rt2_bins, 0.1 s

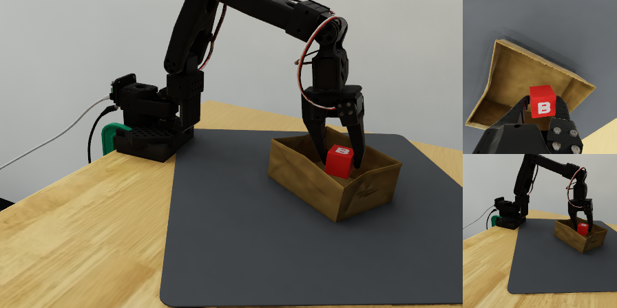R 256 -24 50, 18 -1 -98, 97 -16 18, 31. Camera 279 -501 263, -30 85 -43, 93 35 6

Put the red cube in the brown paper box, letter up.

0 128 128 126 128 126 128 255
